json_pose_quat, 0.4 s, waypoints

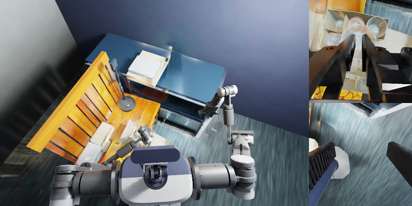R 461 -414 294, 0 2 -100, -2 -100 -2, 73. L 417 48 136, 30 -5 -95, -24 -97 -3, 11. Camera -85 8 1479, 50 -3 -86, -5 -100 0
{"right": {"position": [0.461, -0.414, 0.294], "rotation": [0.010, -1.000, 0.010, 0.000], "gripper": 0.073}, "left": {"position": [0.417, 0.048, 0.136], "rotation": [0.005, 0.980, -0.123, 0.155], "gripper": 0.011}}

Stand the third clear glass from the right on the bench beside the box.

{"right": {"position": [0.461, -0.414, 0.295], "rotation": [0.011, -1.000, 0.010, 0.000]}, "left": {"position": [0.559, 0.090, 0.151], "rotation": [0.011, 0.983, -0.095, 0.154], "gripper": 0.020}}
